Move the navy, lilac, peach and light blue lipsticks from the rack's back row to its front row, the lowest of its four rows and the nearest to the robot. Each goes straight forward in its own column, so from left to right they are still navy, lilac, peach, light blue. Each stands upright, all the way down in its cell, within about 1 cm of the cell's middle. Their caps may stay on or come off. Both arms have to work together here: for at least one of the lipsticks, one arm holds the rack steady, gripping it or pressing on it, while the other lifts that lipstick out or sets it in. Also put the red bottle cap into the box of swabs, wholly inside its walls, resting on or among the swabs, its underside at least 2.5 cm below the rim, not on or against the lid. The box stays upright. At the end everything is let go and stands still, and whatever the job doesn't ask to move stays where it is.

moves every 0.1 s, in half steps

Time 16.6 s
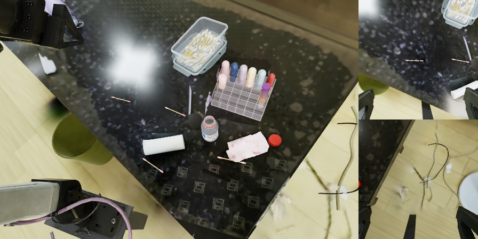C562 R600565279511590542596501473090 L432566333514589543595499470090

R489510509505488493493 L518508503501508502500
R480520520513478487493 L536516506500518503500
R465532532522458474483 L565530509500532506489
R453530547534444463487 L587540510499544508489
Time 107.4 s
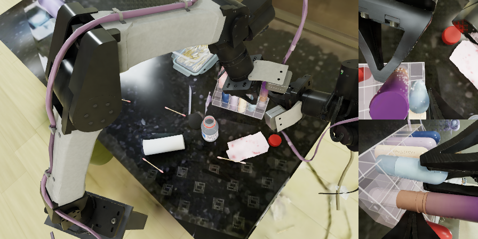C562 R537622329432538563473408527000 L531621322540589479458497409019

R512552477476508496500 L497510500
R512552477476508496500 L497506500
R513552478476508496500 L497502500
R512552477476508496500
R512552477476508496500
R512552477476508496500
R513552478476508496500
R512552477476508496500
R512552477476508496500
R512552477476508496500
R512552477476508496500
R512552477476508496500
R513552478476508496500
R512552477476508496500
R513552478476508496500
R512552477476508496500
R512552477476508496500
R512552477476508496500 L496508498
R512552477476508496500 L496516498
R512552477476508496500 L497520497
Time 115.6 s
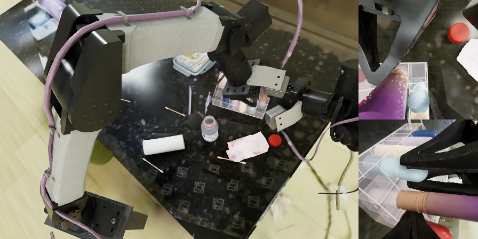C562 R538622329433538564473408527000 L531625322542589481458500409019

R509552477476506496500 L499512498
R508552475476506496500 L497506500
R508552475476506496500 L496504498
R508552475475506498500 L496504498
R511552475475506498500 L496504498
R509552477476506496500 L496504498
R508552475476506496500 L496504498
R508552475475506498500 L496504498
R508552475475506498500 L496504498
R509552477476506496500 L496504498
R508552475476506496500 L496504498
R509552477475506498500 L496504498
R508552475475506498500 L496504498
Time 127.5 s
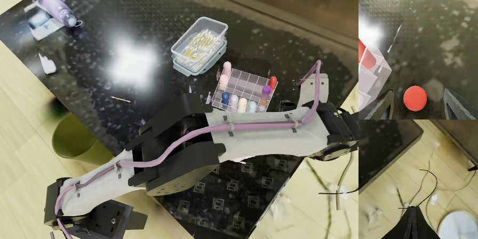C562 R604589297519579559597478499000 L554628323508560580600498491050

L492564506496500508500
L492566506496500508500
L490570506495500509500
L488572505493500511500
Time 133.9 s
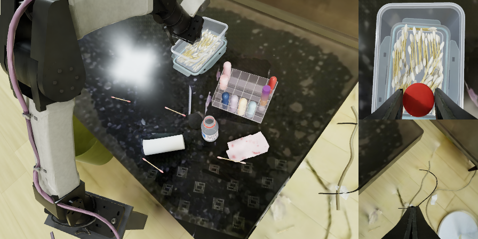C562 R604589297519579559597478499000 L494617380530587539580500441031

L519468529512502490490
L521462525512504490490
L522462523512504490490
L522464523512504490490
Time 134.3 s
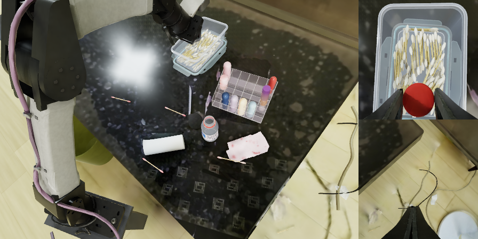C562 R604589297519579559597478499000 L494617381530587540580499440031

L521464522514502491490
L518468519512502493490
L512478511508502494490
L508486506
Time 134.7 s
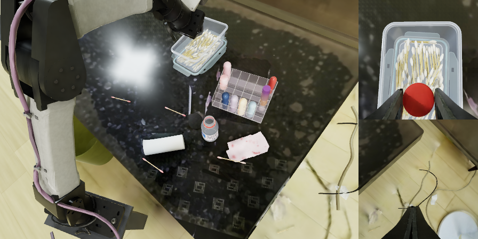C562 R604589297519579559597478499000 L496614383533584543580499440031

L504490502
L503494500
L500496500
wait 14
L507522505502502499490
L512540511503504497490
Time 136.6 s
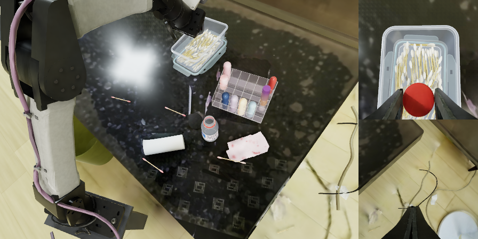C562 R604589297519579559597478499000 L497613384535582544579499439031

L513546513503504497490
L508566506
L502582499495502504490
L499582493494502505490
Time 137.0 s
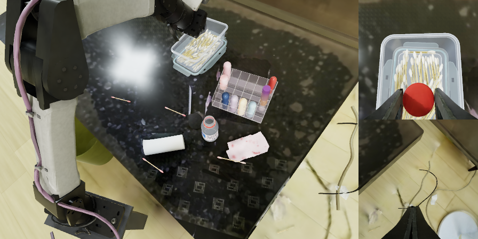C562 R604589297519579559597478499000 L499616386537580547578500438031

L498574494494502505490
L499564496
L499562496
L498564494494500502490
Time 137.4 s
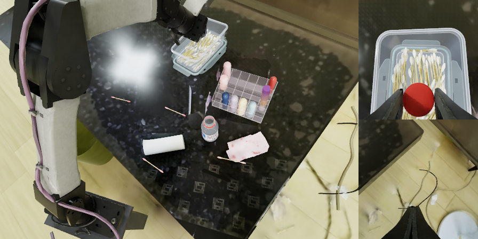C562 R604589297519579559597478499000 L499619386537580547578500438031

L498566491493500504490
L498566491493500504490
L497564490493500504490
L497560490493500504490
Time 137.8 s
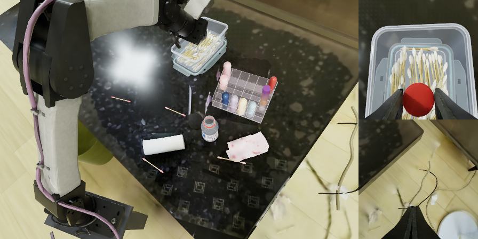C562 R604589297519579559597478499000 L499622386537580547578500437031

L497556490493500504514
L497550490493500504511
L497548490493500504508
L495550488493500504500
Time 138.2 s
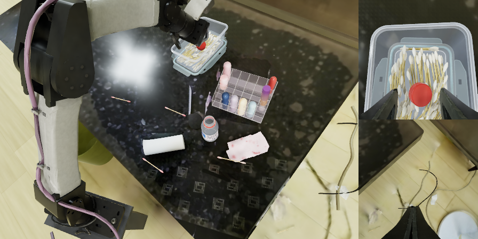C562 R604589297519579559597478499000 L499622386537580547578500437041

L495550488493500504500
L495544488493500504500
L496528493
L500506497
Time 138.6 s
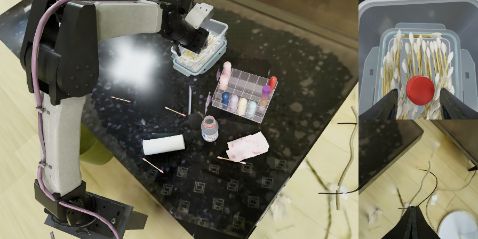C562 R604589297519579559597478499000 L498629385536582544578500437041

L501494502
L501494502
L501494502
L500496500
L500496500
L500496500
L500496500
L500496500
hold
hold
hold
L500496500
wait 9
L500476500
L500454500
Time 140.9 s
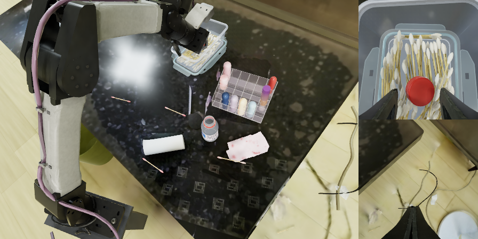C562 R604589297519579559597478499000 L498629385536583544578499437041

L495414494
L492370494
L487358487506500498500
L483368480506500498500
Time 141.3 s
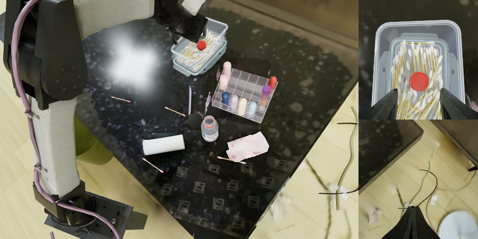C562 R604589297519579559597478499000 L497614383536582545578500437041

L474398469
L469422466
L477452475
L483472486
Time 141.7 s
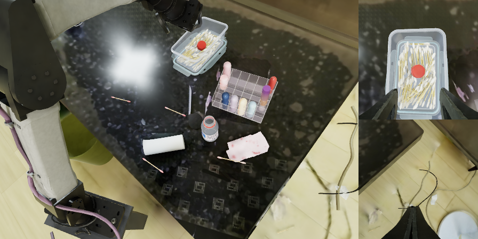C562 R604589297519579559597478499000 L494603379536582545578500438041

L489486496
L492492499
L494490502
L495488504
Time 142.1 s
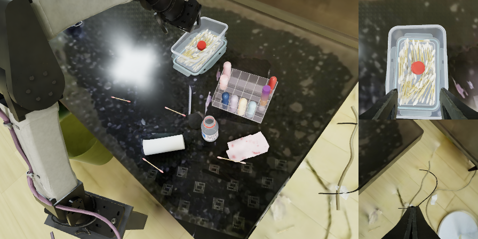C562 R604589297519579559597478499000 L493603378535583544578499438041

L497486503
L498486504
L501486504
L503488503
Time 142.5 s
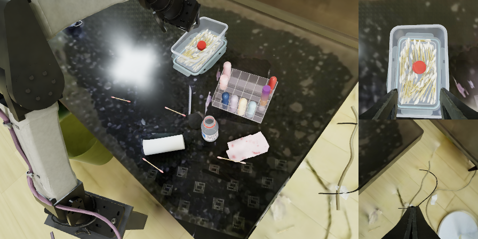C562 R604589297519579559597478499000 L493602378535583544578500438041

L501490502
L501494502
hold
hold
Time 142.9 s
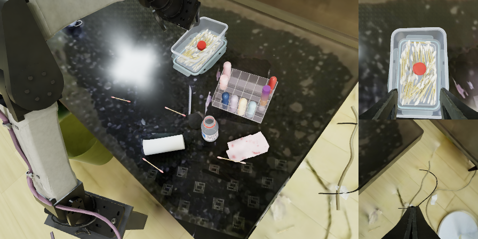C562 R604589297519579559597478499000 L493601379536582544578500438041

hold
hold
hold
hold
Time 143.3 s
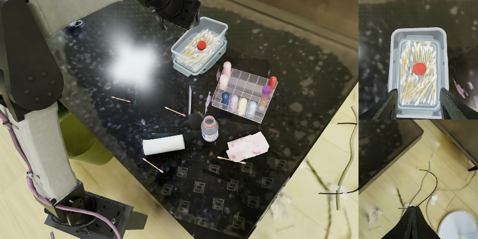C562 R604589297519579559597478499000 L493601379536582544578500438041

hold
hold
hold
hold
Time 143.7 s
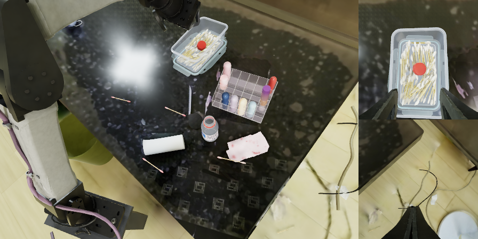C562 R604589297519579559597478499000 L493601379536582544578500438041

hold
hold
hold
hold
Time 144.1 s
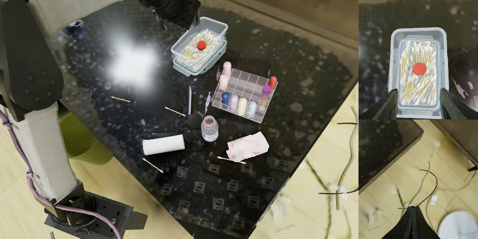C562 R604589297519579559597478499000 L493601379536582544578500438041

done
